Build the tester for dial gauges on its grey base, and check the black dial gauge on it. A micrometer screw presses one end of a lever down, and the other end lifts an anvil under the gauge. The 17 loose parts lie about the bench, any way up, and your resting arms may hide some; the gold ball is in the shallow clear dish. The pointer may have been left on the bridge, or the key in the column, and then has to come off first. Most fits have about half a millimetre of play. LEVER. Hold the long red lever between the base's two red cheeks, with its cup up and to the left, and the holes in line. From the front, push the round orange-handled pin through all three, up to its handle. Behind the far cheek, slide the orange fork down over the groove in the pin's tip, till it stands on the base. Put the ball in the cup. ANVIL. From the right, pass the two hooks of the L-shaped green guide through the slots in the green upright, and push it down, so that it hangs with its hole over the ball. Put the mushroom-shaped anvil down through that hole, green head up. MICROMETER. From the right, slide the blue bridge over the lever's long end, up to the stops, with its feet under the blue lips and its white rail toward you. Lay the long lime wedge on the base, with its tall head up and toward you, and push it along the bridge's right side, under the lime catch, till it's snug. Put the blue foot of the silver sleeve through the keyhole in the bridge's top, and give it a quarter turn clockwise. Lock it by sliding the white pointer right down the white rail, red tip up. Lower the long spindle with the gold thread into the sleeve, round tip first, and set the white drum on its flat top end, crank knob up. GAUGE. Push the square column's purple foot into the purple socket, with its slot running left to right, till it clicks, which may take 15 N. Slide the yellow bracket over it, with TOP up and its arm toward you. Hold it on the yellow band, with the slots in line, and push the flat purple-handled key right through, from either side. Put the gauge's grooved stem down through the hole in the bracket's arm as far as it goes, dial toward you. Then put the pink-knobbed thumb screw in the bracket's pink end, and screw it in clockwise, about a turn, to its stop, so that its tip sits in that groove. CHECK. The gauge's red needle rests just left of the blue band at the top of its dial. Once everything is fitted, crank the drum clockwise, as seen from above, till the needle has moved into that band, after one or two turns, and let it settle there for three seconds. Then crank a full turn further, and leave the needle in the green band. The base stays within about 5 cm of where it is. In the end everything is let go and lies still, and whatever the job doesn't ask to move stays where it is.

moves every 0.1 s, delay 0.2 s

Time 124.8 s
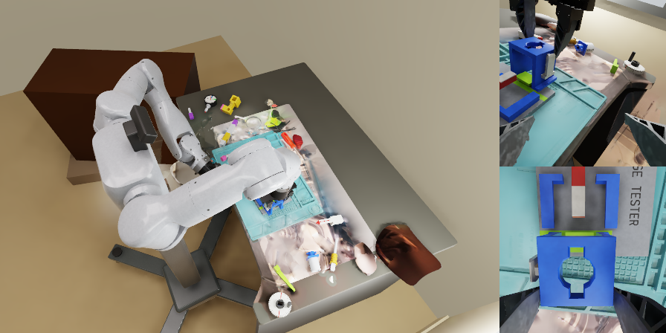C555 R522763384500600500589500546054e500637340 L482759390570539440446474420081e400688480

R500505500
R500503502
R499501504
R498500505
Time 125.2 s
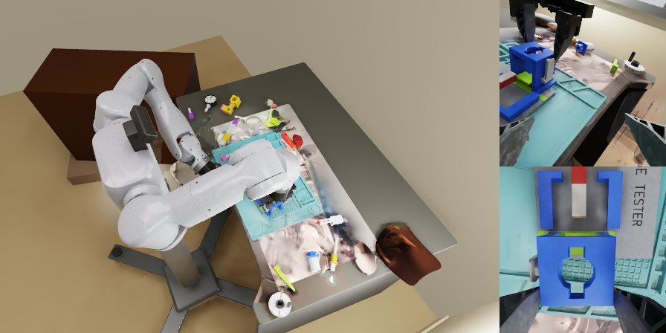C555 R521765384500600500589500546054e500639341 L482759390570539440446474420081e400688480

R498500505
R499500505
R499500505
R498500505
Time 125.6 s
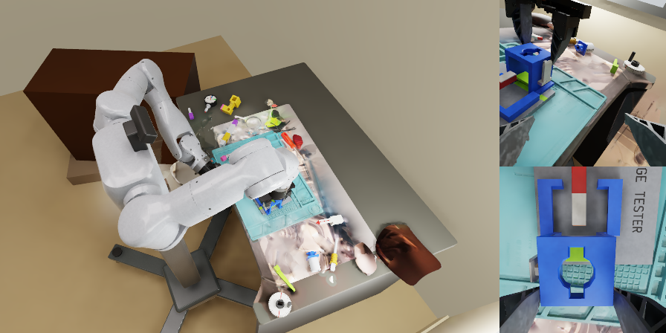C555 R521765386500600500589500546054e500639342 L482759390570539440446474420082e400688480

R498500504
R498500505
R497500505
R497500506
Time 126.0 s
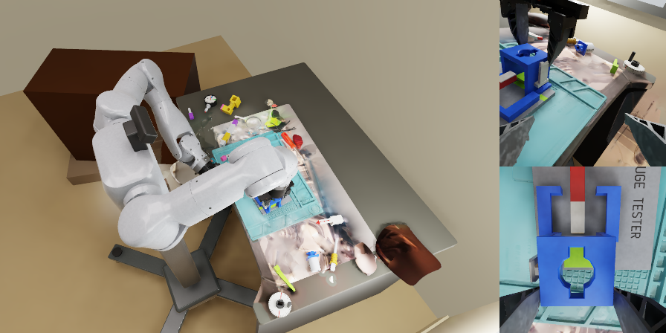C555 R520765387500600500589500546054e500639343 L482759390570539440446474420082e400688480

R498500504
R498500504
R498500504
R497500505
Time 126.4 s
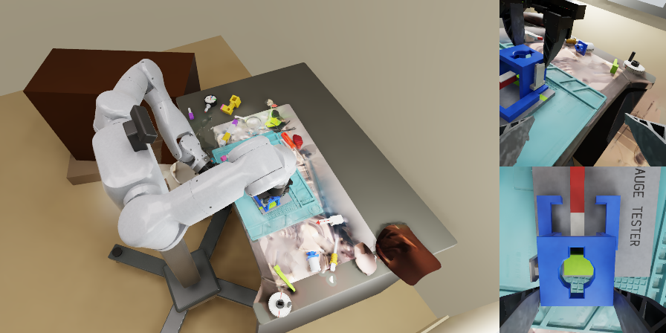C555 R519765389500600500589500546054e500640344 L482759390570539440446474420082e400688480

R498500505
R498500505
R498500505e502503499
R497500505e502503499
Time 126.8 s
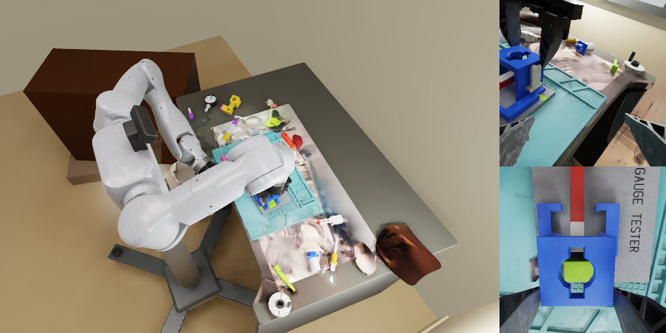C555 R518765391500600500589500546054e500640345 L482759390570539440446474420082e400688480

R497500504
R498500503
R498500504
R497500505
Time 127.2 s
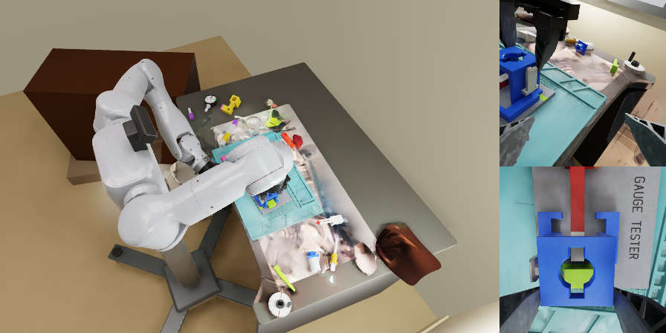C555 R517765393500600500589500547054e500641346 L482759390570539440446474420082e400688480

R498500505
R498500505
R498500505
R498500504
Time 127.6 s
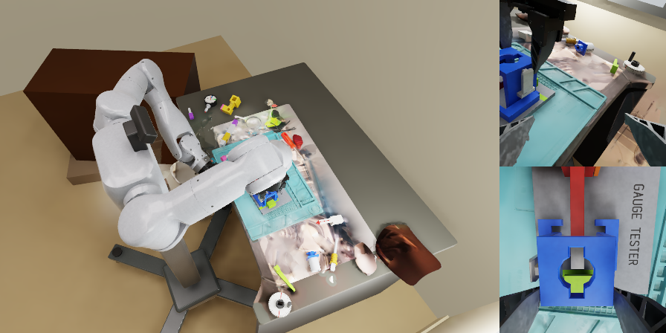C555 R516765395500600500589500546054e500641347 L482759390570539440446474420082e400688480

R498500504
R499500502
hold
hold
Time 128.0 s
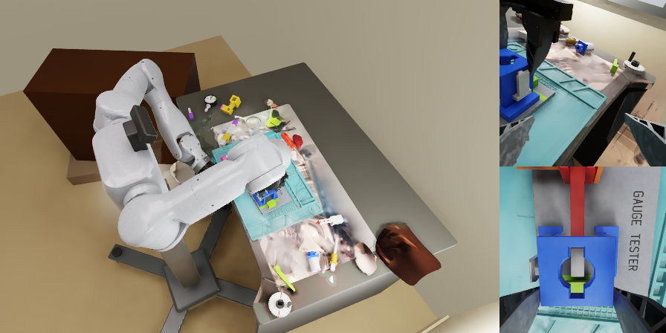C555 R515765396500600500589500546054e500642347 L482759390570539440446474420082e400688480

hold
R500500501501500500514
R500500501501500500513
R500500500500500500510
hold
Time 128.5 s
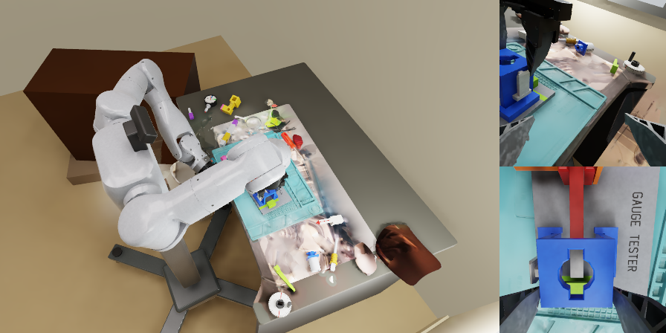C555 R515765396500600500589500546060e499642348 L482759390570539440446474420082e400688480

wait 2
R500490499
R500479498
R501476488504505499480
R501480477508509498480
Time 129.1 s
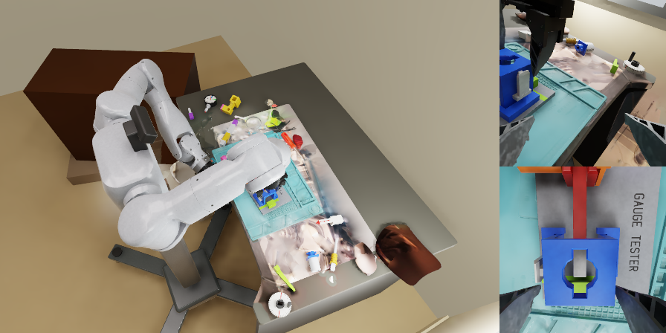C555 R515763396499600500588501547065e499640346 L482759390570539440446474420082e400688480

R499491469511513498480
R499498470512515497490
R497503469512515498495
R498503470512515498500e504508442
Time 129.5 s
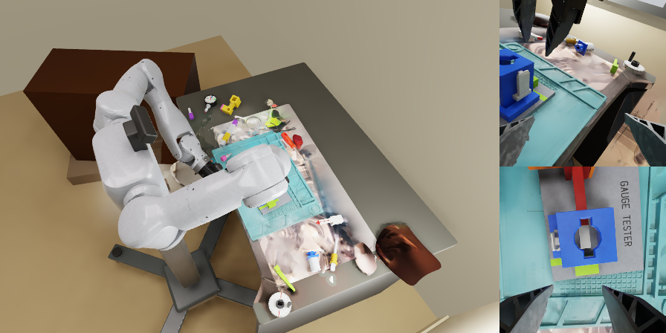C555 R515757388504599511594492534041e500634331 L482759390570539440446474420082e400688480

R498504470513516498500e501512441
R497504471513516498500
R497504470512515499500
R497503471513515498500
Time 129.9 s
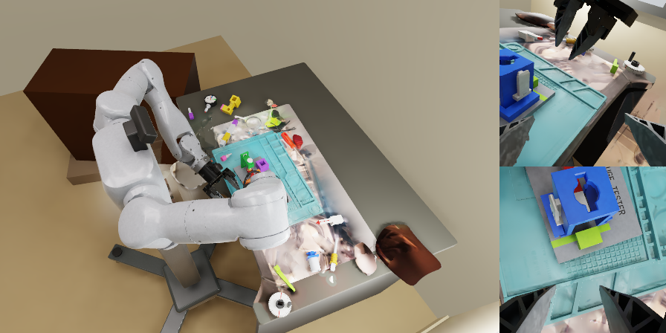C555 R514759377513595527598483512038e500637310 L482759390570539440446474420082e400688480

R498503471513516498500
R497504471513516499500
R498504472513515498500
R498504472513516498500e472524450
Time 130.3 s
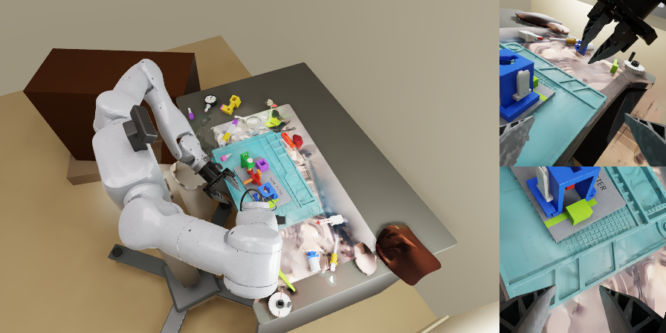C555 R513761365523589539597480488038e495643290 L482759390570539440446474420082e400688480

R498503472512516498500e470522456
R499503473513516498500
R499502473513516497500
R499503471512515497500
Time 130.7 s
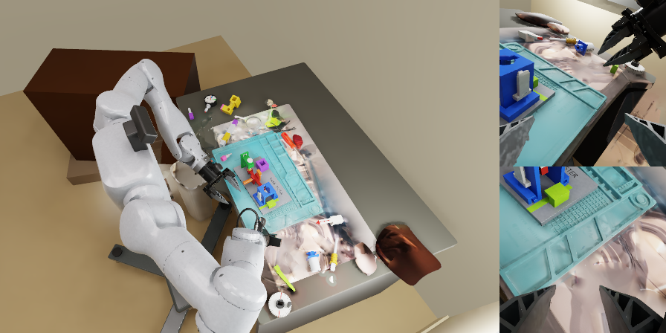C555 R513763354536580548591480465038e486650274 L482759390570539440446474420082e400688480

R498504471512514497500
R499506469511515497500
R499507469511515498500
R498507470511515498500
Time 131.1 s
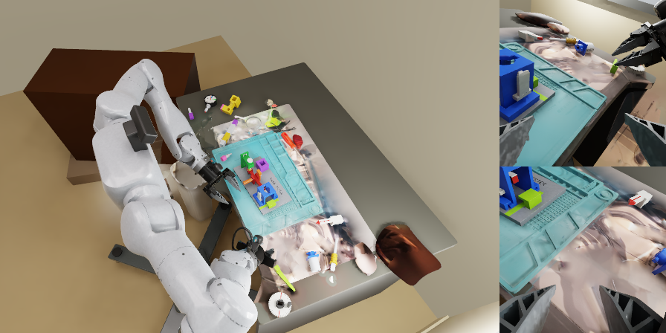C555 R512763343551568553581484443038e481652269 L482759390570539440446474420082e400688480

R498506480506509499500
R497506483505507500500
R499503483507508499500
R498506480506509499500
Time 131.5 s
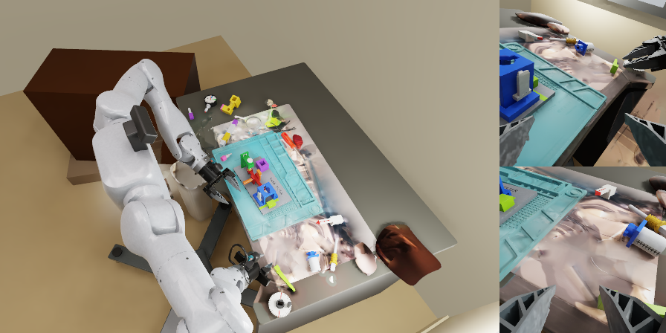C555 R512765333561560552569491429038e479656266 L482759390570539440446474420082e400688480

R498504487504506499500
R500505491503504500500
R502505492503503500500
R502505492502503500500
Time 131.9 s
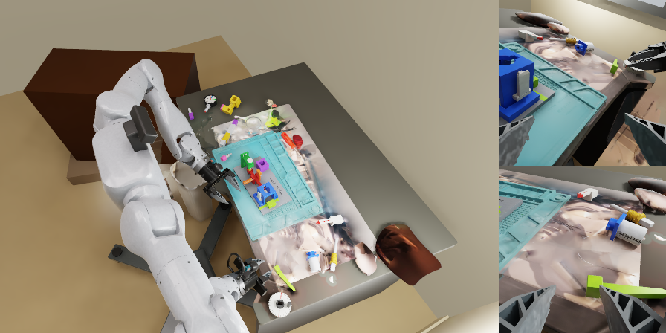C555 R512766328567554550562495422038e477659264 L482759390570539440446474420082e400688480

R501504493501503500500
R501503494502502499500
R501503494
R501504494501502500500
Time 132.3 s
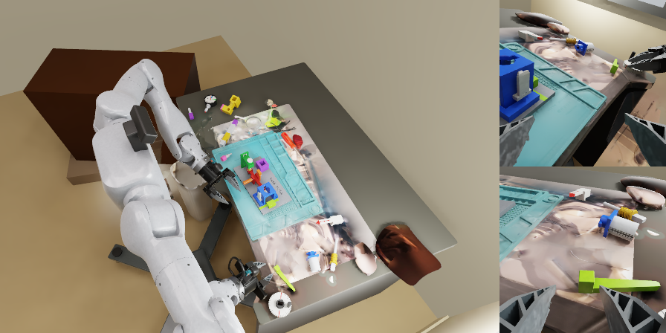C555 R513767325569552549559497419038e476662263 L482759390570539440446474420082e400688480

R501503495501502500500
R500503497
R500502499
hold
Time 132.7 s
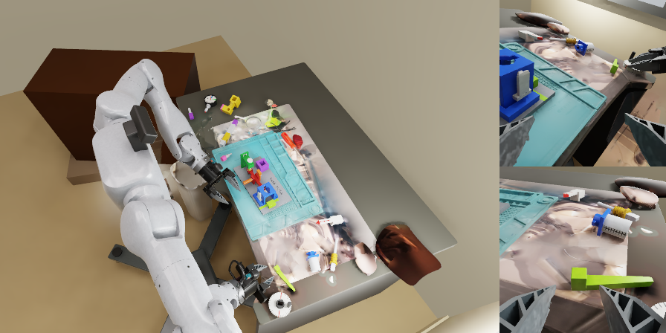C555 R513768324571551549557498418038e475663263 L482759390570539440446474420082e400688480

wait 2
R506505504501501499500
R512510508
R517511512
R520510513
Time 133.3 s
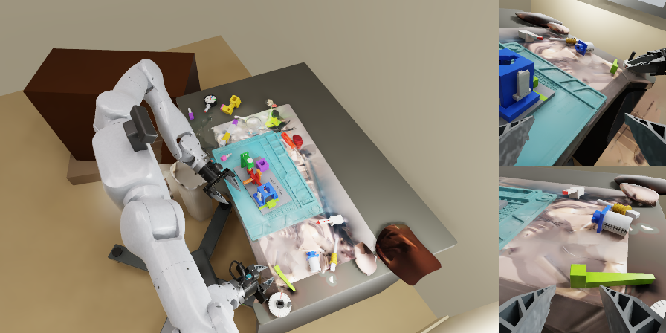C555 R514770324571551548557498418038e474666262 L482759390570539440446474420082e400688480

R516507510
R511504507
R505501504501501499468
R503499502501501499467
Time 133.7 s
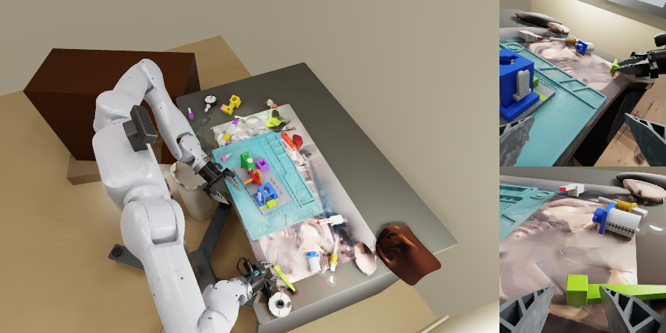C555 R520774328571551548557499418038e470673260 L482759390570539440446474420082e400688480

R502499501501500499480
R502499500500500499489
R502499500500500500489
R502499500500500500489
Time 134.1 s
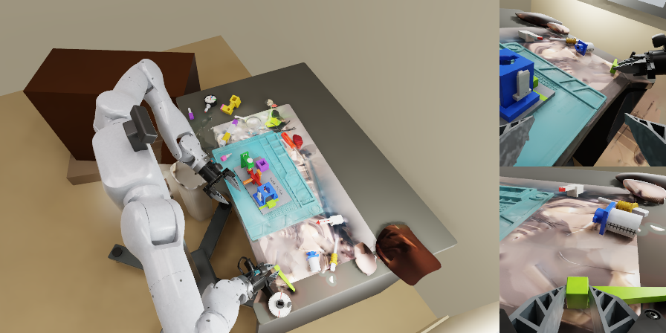C555 R521775329572550548556499417018e469674259 L482759390570539440446474420082e400688480

R501497501
R500495501
R500488501
R500483500
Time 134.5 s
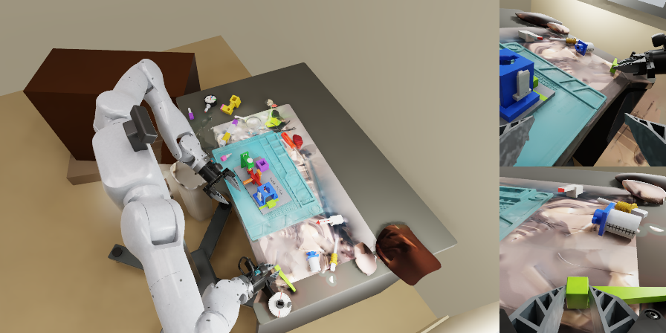C555 R521774329572550548556499417018e470673259 L482759390570539440446474420082e400688480

R499481499
R498482499
R498490499
R499497499
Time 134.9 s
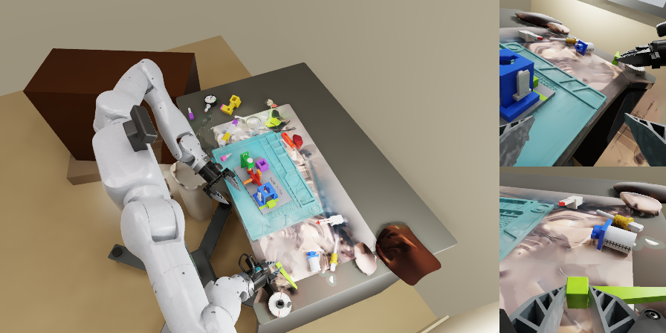C555 R522767329573549548556499417018e473667261 L482759390570539440446474420082e400688480

hold
hold
hold
hold
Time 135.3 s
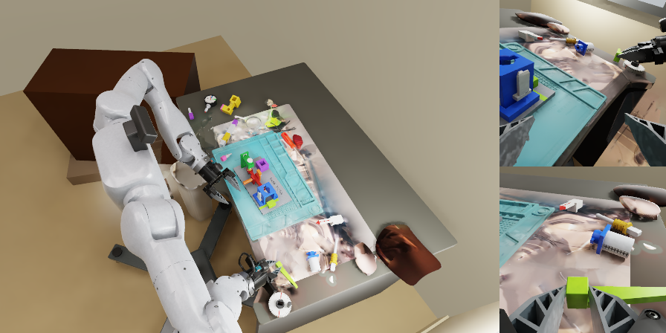C555 R522765329572549548556499417018e475663263 L482759390570539440446474420082e400688480

R495492506500498500490
R492483512500495500490
R490480519500487500490
R489480522499482500490
R489483522499481500490
R489485522499481500490
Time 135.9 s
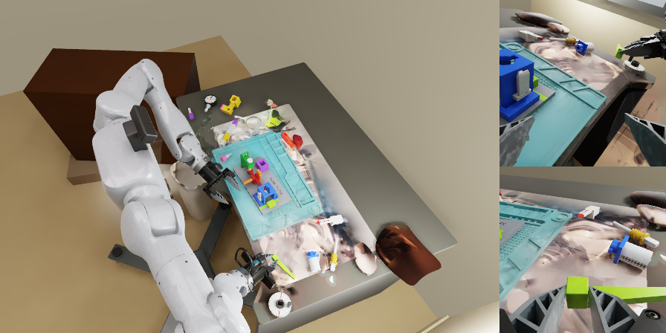C555 R518760335565550557566499425018e478657266 L482759390570539440446474420082e400688480

R490488522500481499490
R490490522500480499490
R491493521499481499490
R491494521499481499490e499496501
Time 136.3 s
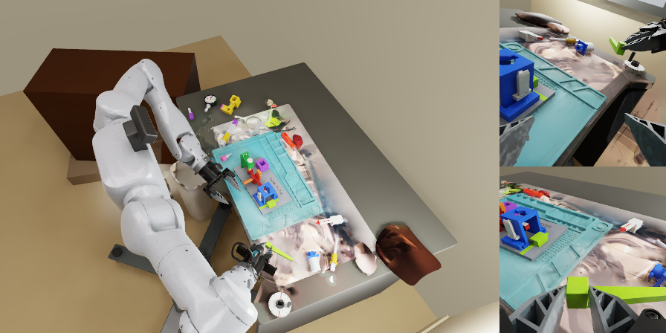C555 R512754344547550573584500446018e481649270 L482759390570539440446474420082e400688480

R489495522500481500490e499501499
R492495522500482499490
R491497522500481499490
R490500522500481500490
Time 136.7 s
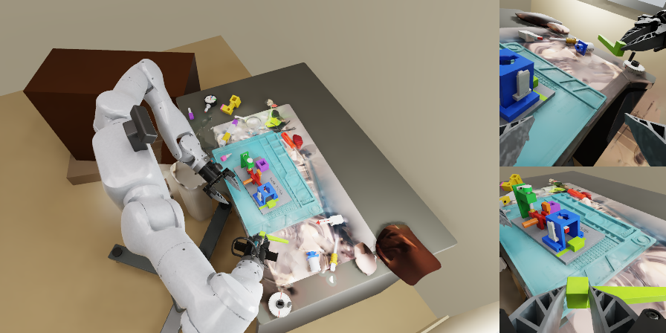C555 R507752353525551582596500471018e482648271 L482759390570539440446474420082e400688480

R490502522500482500490
R490503522501482500490
R489505521501482500490
R490507520500483501490
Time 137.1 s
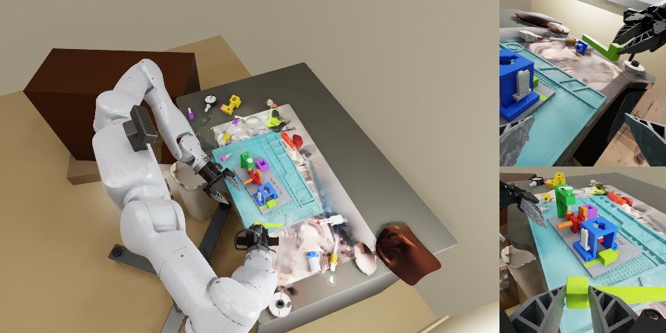C555 R502752362501551586600500499018e483653270 L482759390570539440446474420082e400688480

R487511520499482501490
R485514520499480501490
R484517519499481501490
R487518517498484501490
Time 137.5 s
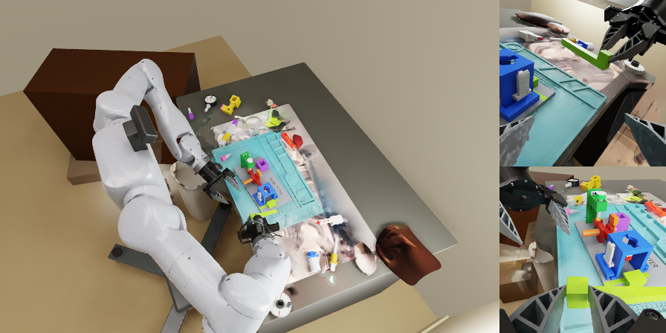C555 R498754371479550584597500525018e490659276 L482759390570539440446474420082e400688480

R488516514498487501490
R493509508499493500490e509507515
R497509505500497500490e505508507
R499510504
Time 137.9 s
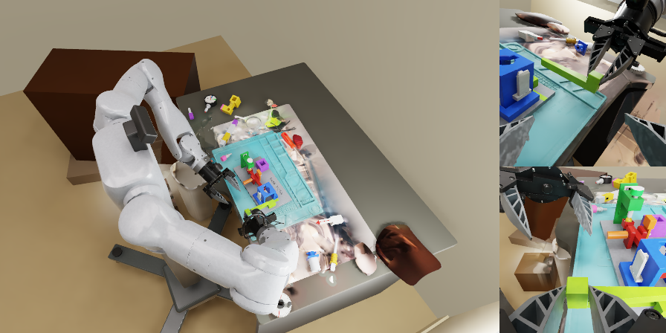C555 R493759377462551577590501544018e501661290 L482759390570539440446474420082e400688480

R499511503500498500490
R498508503
R499507503
R499506503500499500490
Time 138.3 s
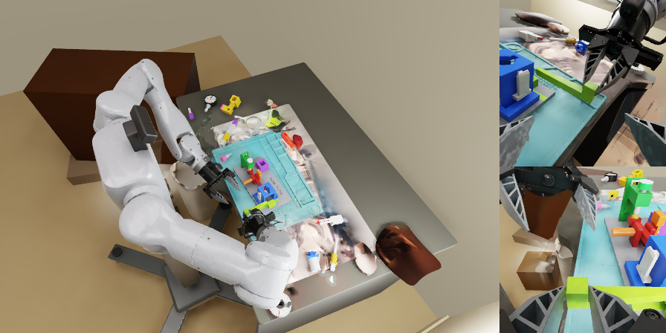C555 R492763379460551576589501546018e502664293 L482759390570539440446474420082e400688480

R500505502
R500505502
R500505503500499500490
R501503502
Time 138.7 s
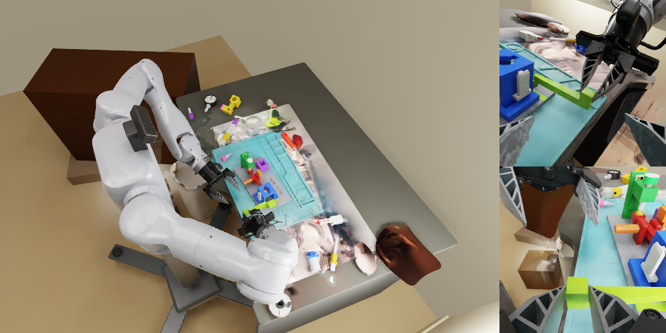C555 R492765379459551576588501547018e503665295 L482759390570539440446474420082e400688480

hold
hold
hold
hold
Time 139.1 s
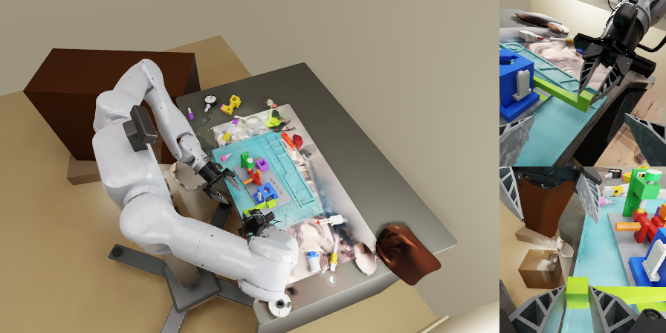C555 R492766380459551575588501548018e504666296 L482759390570539440446474420082e400688480

R500502501
R500504501501500499490
R500505500
R501505500
R501505500
R501505501
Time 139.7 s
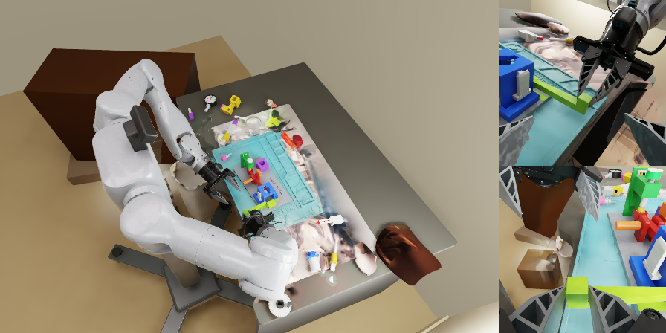C555 R492768380459551576588500548018e504667297 L482759390570539440446474420082e400688480

R501506501
R501506501
R501506500
R501505501
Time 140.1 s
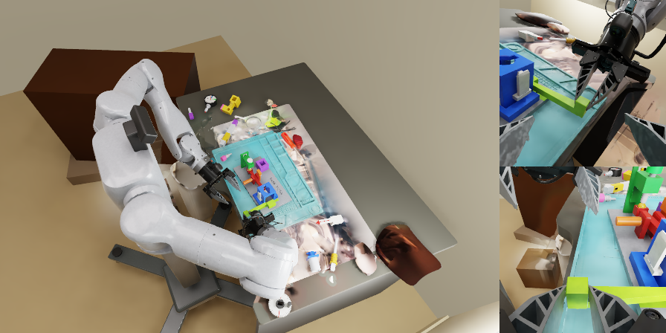C555 R492770380459551576588500548018e505669298 L482759390570539440446474420082e400688480

R501505501
R502503502
R504501502
R505500503
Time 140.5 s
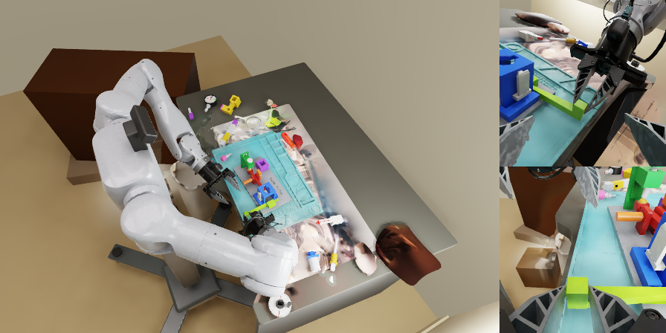C555 R492772380459551576588500548018e505670299 L482759390570539440446474420082e400688480

R504500503
R504500503
R505500502
R505500503
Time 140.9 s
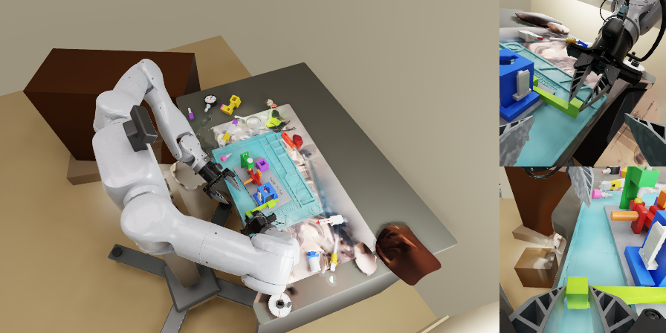C555 R494772381459551576588500547018e505670300 L482759390570539440446474420082e400688480

R504501503
R504501503
R504500502
R505500502e499503498
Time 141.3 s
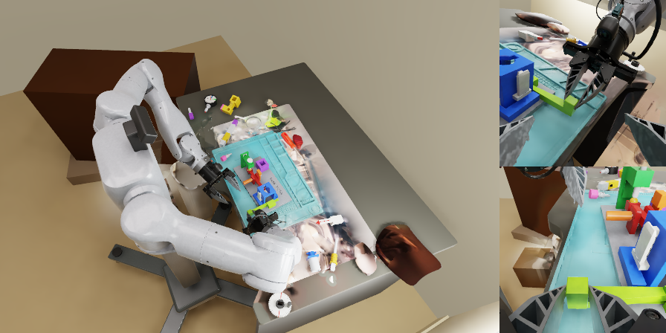C555 R496772383459551576588500547018e506671301 L482759390570539440446474420082e400688480

R504500502
R505500503
R505500503
R505501503
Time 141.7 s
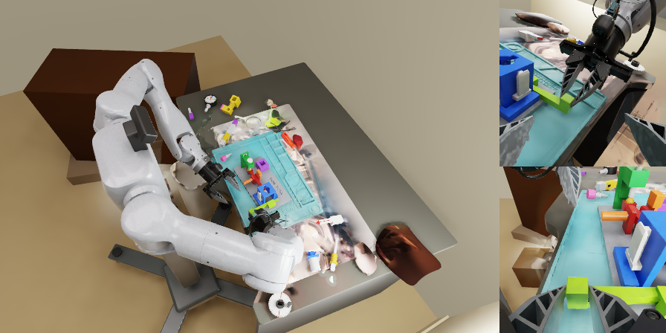C555 R498772383459551576588500548018e506672301 L482759390570539440446474420082e400688480

R504501502
R504500502
R505500502
R505500503
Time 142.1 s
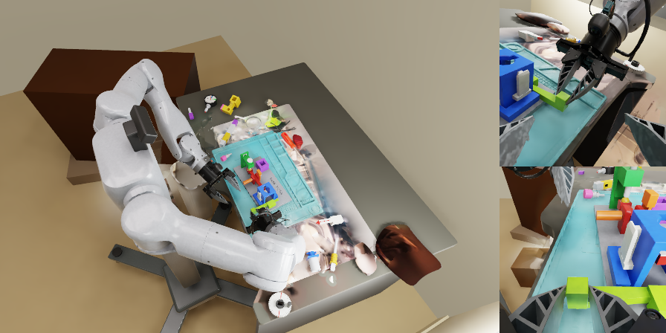C555 R499772384459551576588500548018e506672302 L482759390570539440446474420082e400688480

R504500502
R504500503
R505501503
R505500503
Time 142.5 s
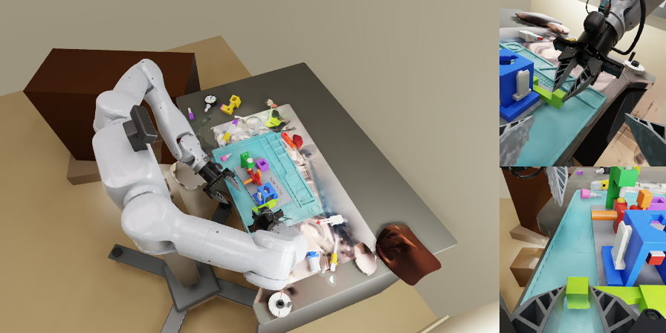C555 R501772385459551576588500548018e506672303 L482759390570539440446474420082e400688480

R504500502
R504500502
R504501503
R505500503
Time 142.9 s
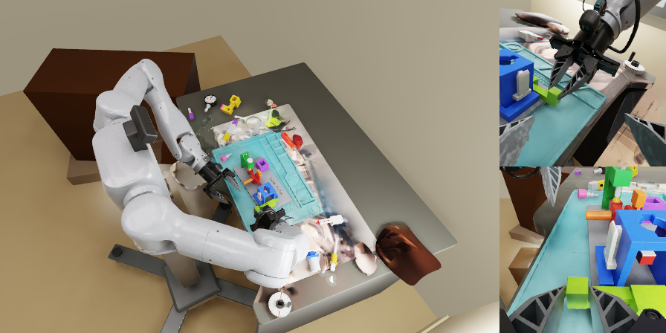C555 R503772386459551576588500548018e507673304 L482759390570539440446474420082e400688480

R504500502
R504500502
R505501503
R506500503
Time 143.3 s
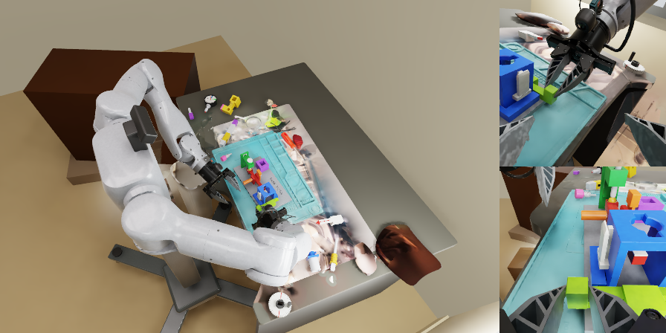C555 R504772387459551576588500548018e507673305 L482759390570539440446474420082e400688480

R505500502
R503500502
R500500500
hold
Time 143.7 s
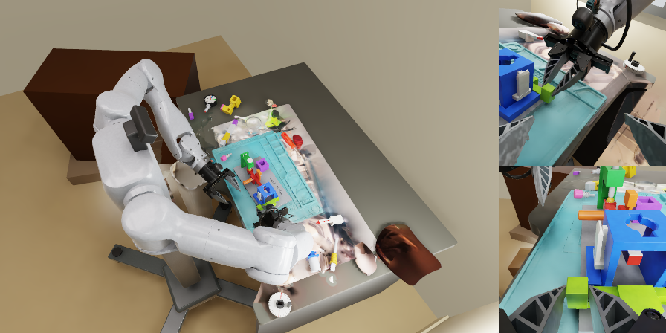C555 R505772388458551575588501548018e507674306 L482759390570539440446474420082e400688480

hold
hold
hold
R500500500500499500514
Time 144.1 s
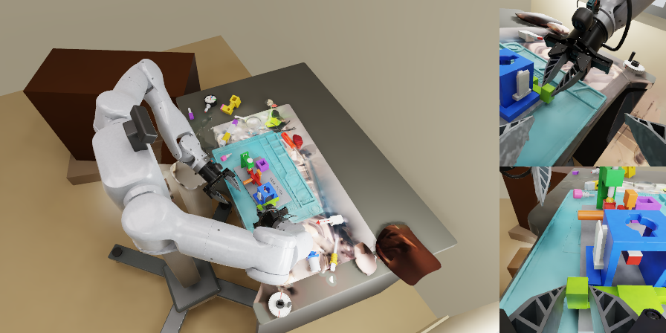C555 R505772388459551576588500548018e507674306 L482759390570539440446474420082e400688480

R500500500500499500513
R501500500500500500510
hold
hold
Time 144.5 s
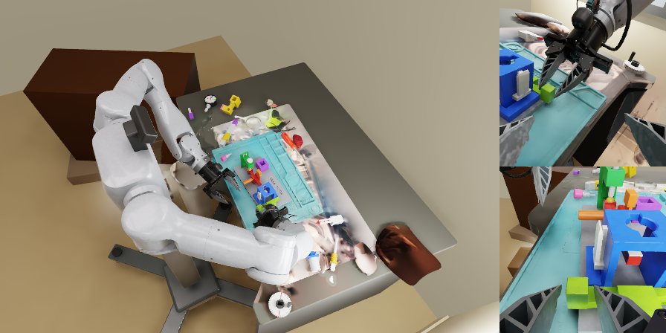C555 R505772388458551576588500548028e507674306 L482759390570539440446474420082e400688480

hold
R505495491
R510489483
R519487476496502499531
R524489473493503498531
R523489477493503497519
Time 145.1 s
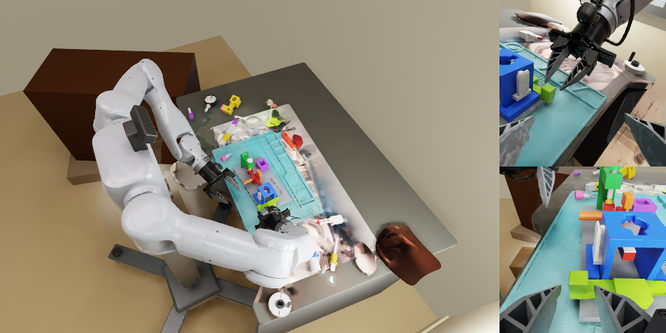C555 R508769383458551575588501548035e506672303 L482759390570539440446474420082e400688480

R524492477490504495500
R525494475486505494500
R519495483490504496500
R519494484490504496500
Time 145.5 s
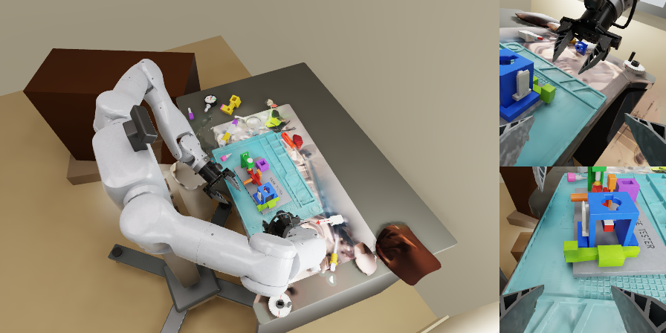C555 R516767373464563569590504544059e505665298 L482759390570539440446474420082e400688480

R523497478485505495500e494485490
R518495485490503495500e495490491
R518493486491503495500
R522496478486505495500
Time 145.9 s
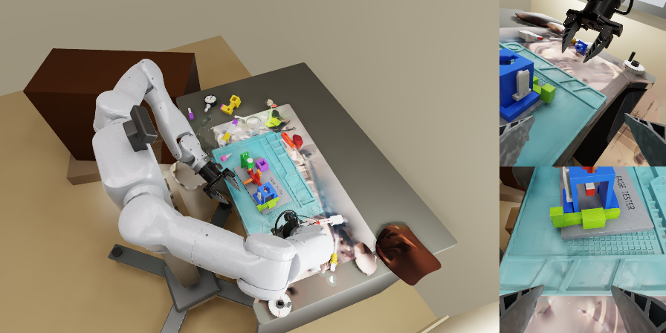C555 R525766365472577558593505537059e503659295 L482759390570539440446474420082e400688480

R518495485490504496500
R517495485490503496500
R521497477485504495500
R517496484490503496500
